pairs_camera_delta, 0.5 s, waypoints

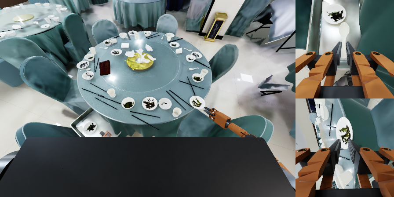R 482 91 830, -23 -39 89, 13 89 43, 19. L -410 341 954, -44 17 88, 60 -67 43, 12. Base. Camera 823, 1 -54 -84

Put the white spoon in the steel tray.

R: rotation rx=+0.0 ry=+0.1 rz=-0.1 grip=+2 | L: position x=+1 y=+42 z=+53 rotation rx=-0.1 ry=-0.1 rz=+0.0 grip=-12
